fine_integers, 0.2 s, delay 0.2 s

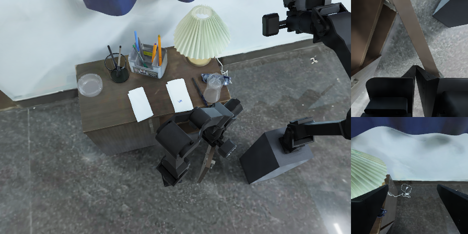R 353 -232 284, 77 -2 -64, 0 -100 2, 86. L 100 52 -30, 0 1 -100, -88 -48 0, 0. Camera -165 266 900, 39 -11 -91, -26 -97 1
35317,-23183,28353,28232,85,13306,8557,9969,5166,-2977,-26982,15960,54,0

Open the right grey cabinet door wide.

35310,-23192,28357,28216,97,13318,8557,9325,2485,-2925,-26387,17003,7,0
